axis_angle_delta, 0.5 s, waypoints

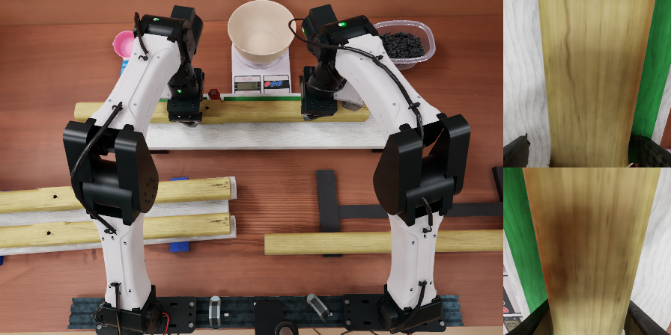R 434 -99 91, 1 14 -99, -100 1 -1, 43. L 435 165 93, -2 0 -100, 100 -2 -2, 67. Camera 62 22 783, 32 1 -95, -1 -100 -2

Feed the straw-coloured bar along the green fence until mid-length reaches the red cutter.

right position: 0.4 4.1 -1.1; rotation: 0.95 0.22 -0.23 4.3; gripper: 2.5
left position: 0.0 0.0 0.0; gripper: 6.8
